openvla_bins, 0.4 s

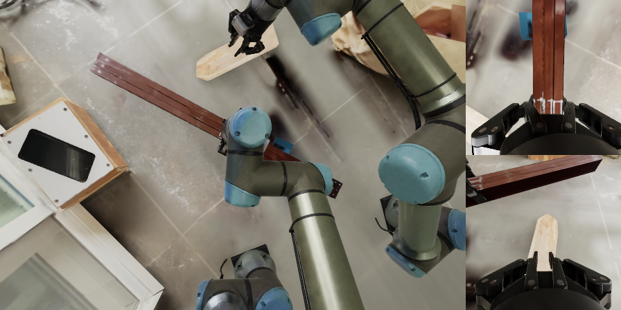R 9 -339 725, -41 16 90, -63 -76 -15, 28. L -13 -69 732, -16 -5 99, -46 89 -2, 60. Camera 796, 16 6 -99

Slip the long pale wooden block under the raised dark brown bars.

150 118 130 123 127 157 255 128 128 128 128 128 128 60
